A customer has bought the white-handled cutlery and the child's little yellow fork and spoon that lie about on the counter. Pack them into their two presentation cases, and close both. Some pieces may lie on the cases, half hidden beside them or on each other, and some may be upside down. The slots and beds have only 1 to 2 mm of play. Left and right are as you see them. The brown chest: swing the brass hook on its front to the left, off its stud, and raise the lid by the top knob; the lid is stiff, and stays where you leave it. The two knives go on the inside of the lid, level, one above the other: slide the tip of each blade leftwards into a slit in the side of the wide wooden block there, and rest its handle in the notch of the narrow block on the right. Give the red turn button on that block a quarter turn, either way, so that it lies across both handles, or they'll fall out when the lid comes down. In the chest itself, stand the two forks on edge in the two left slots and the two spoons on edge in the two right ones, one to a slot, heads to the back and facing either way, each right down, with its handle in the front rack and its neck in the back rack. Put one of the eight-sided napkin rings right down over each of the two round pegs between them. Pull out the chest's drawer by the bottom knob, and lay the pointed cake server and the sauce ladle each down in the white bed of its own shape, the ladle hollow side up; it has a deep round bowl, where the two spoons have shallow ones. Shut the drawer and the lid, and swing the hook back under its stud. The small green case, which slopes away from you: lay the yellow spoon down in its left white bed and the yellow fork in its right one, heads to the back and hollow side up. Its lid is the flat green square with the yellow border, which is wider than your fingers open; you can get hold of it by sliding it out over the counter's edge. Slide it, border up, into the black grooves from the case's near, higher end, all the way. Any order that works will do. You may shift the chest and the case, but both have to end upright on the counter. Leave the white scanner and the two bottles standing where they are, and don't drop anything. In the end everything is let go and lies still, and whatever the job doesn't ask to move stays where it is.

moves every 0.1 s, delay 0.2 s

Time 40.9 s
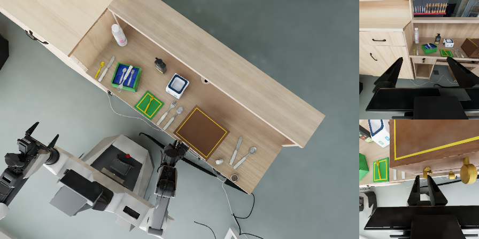C583 R500858264525567570572535441017 L352804275550509586586500450105

R498495505
R498496504
R498496504
R499497503
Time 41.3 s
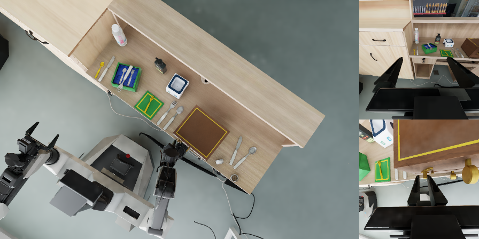C583 R500857264525566571572536441017 L352804275550509586586500450105

R499498502
R499499502
hold
hold
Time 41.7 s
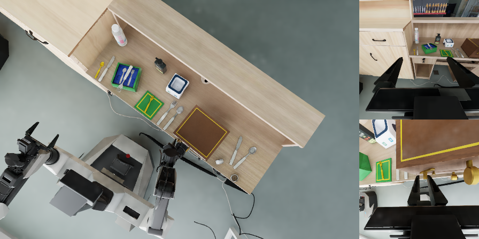C583 R499856265525565571573536442017 L352804275550509586586500450105

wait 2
R500500500500500500509
R500500500500500500509
R500501499499500500505
R501503497
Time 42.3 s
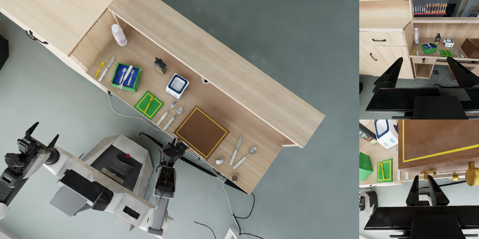C583 R499855266525564573573537443025 L352804275550509586586500450105

R501502498
R501501498
R500497492
R499493486501499499500
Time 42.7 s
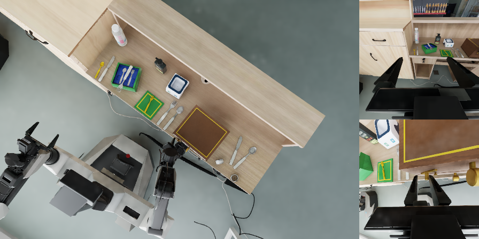C583 R499856266524565572573537442026 L352804275550509586586500450105

R500492485
R501493487
R502492483499501498500
R502491478498502496500
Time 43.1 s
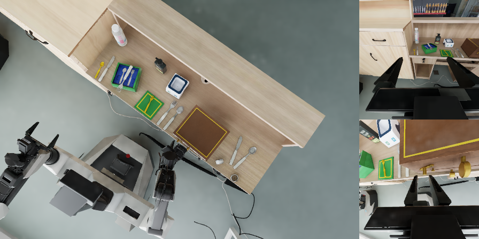C583 R498853261524564573574537443026 L352804275550509586586500450105

R506492462494502489500
R509492450491501482500
R519494471489501481500
R528494500489501483500
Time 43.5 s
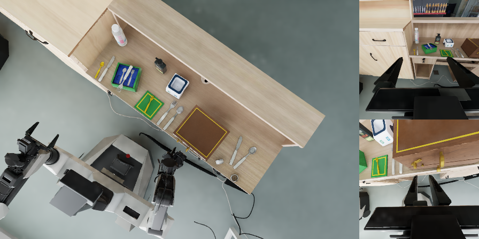C583 R502850248536564568577520439026 L352804275550509586586500450105

R525492514496502488500
R518494510499503493500
R508499503498501497500
R504500501
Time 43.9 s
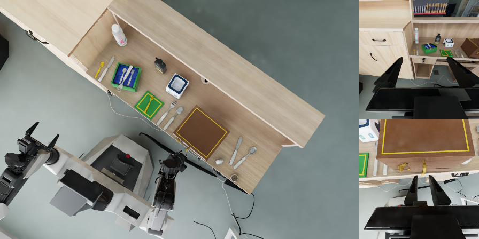C583 R509848249548563561578500438026 L352804275550509586586500450105

hold
hold
hold
hold
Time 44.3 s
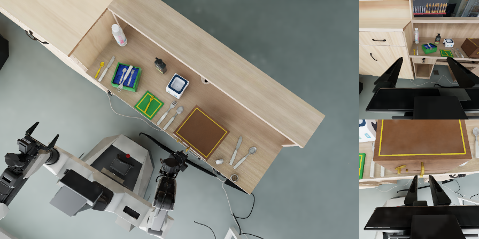C583 R510848249549563560578499438026 L352804275550509586586500450105

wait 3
R502504504
R505508508
R507512510
R507515509
R505513507
R504510505
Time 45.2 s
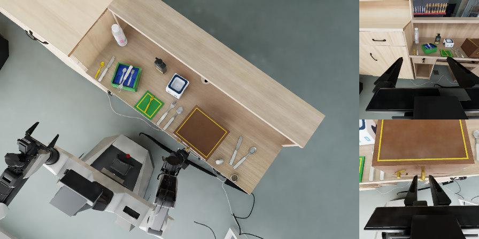C583 R513850253549562561578499438026 L352804275550509586586500450105

R502506503500499500474
R501504501500499500474
R500503499499500500488
R499503499499500500494
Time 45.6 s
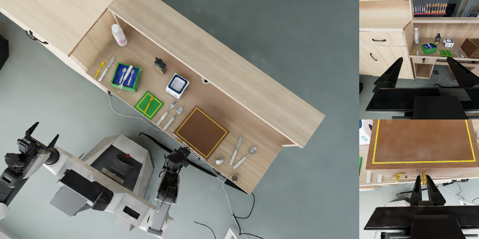C583 R514852254549562561578499438007 L352804275550509586586500450105

R499503500499500501494
R499503500499500501494
R500493500497500503494
R501483501495500505494
R503470504492500507494
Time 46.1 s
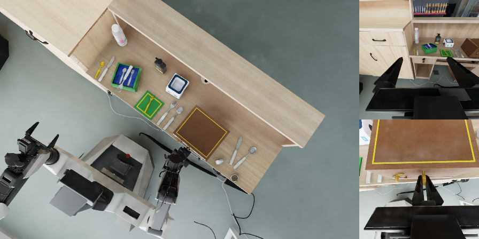C583 R514852254549563561578499438007 L352804275550509586586500450105

R506460507491500508494
R510453510493500507494
R512453512494501505494
R514456515495501504494
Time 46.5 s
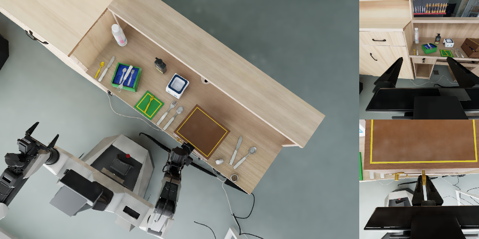C583 R515845255537580547579500439007 L352804275550509586586500450105

R516456517496501504494
R519456521
R521457524503501497494
R523459527505501495494
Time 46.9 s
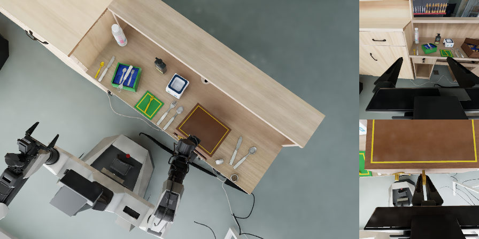C583 R517834258528589536579500439007 L352804275550509586586500450105

R525459530506501494494
R528462534508501494494
R529465536508501494494
R530469537511501492494
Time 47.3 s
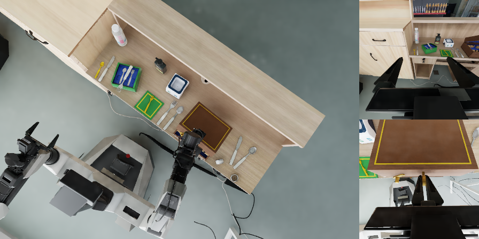C583 R523823265528589534580498439007 L352804275550509586586500450105

R530473535513501490494
R529477534515501489494
R529481534516501488494
R529485533516501488494
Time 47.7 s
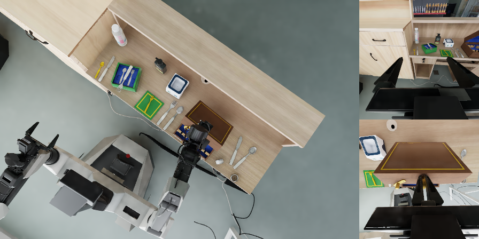C583 R532813277536581546580499439007 L352804275550509586586500450105

R527489532514501489494
R526494531513501489494
R526497530512501490494
R525501529511501491494
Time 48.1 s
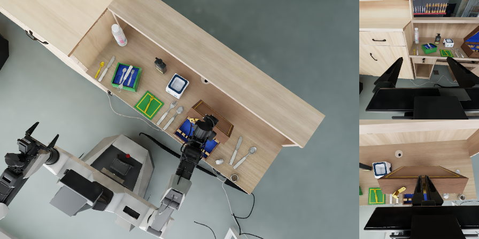C583 R541806289548564561579499439007 L352804275550509586586500450105

R524503529510501492494
R524507529510501492494
R525510528510501492494
R524514528509500493494
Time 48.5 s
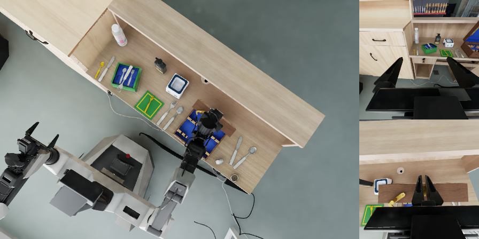C583 R550803300555546569579499438007 L352804275550509586586500450105

R523518527507500495494
R518519520504501497494
R513520514502501498494
R507517507
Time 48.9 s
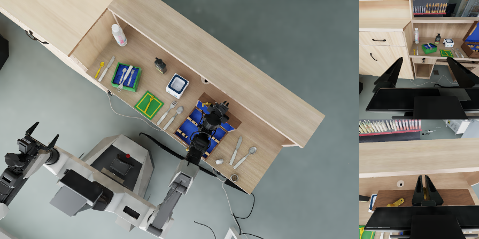C583 R558803310559531575579500438007 L352804275550509586586500450105

R503516502
R501516500497500502518
R501515500497500502518
R501513500498500502513
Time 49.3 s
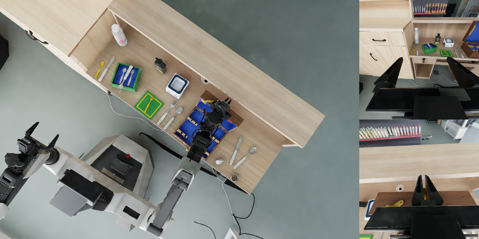C583 R560804312559529575579500438011 L352804275550509586586500450105

R501503500
hold
R500498500
hold
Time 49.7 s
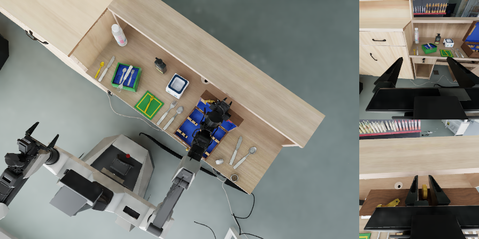C583 R560808312559532574578499438024 L352804275550509586586500450105

R493492494
R486485488
R481477482
R478471480
R482474484
R488479488
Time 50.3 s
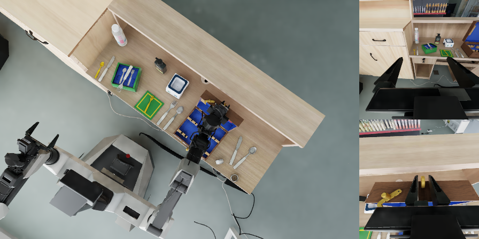C583 R555805306559534573578499438024 L352804275550509586586500450105

R494488493
R497495497
R498498500
R498499500
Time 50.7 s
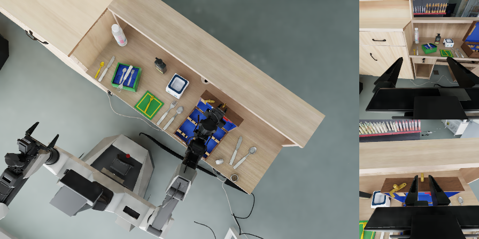C583 R553800302559533574578500438024 L352804275550509586586500450105

R498499500
R498499501
hold
hold
hold
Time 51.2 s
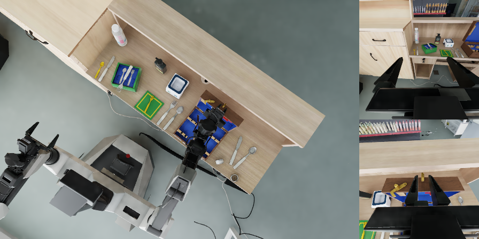C583 R552800303559533574578500438024 L352804275550509586586500450105

hold
R495502491499500500513
R490504481499500500513
R479507462498501502507
R471507447498501503500
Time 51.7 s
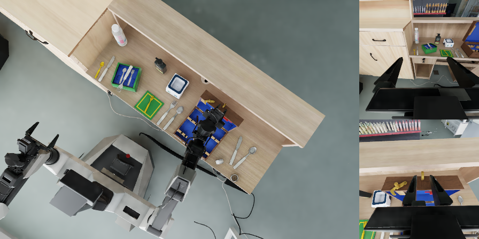C583 R551802299559534574578499438035 L352804275550509586586500450105

R478513437496501505500
R491519434494502506500
R516532441491503508500
R534543449489504509500
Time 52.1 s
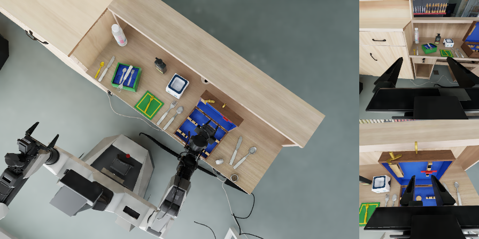C583 R542810278557543570578500437036 L352804275550509586586500450105

R547545456488505510500
R549552458487506511500
R551552461487506511500
R551553461487505511500
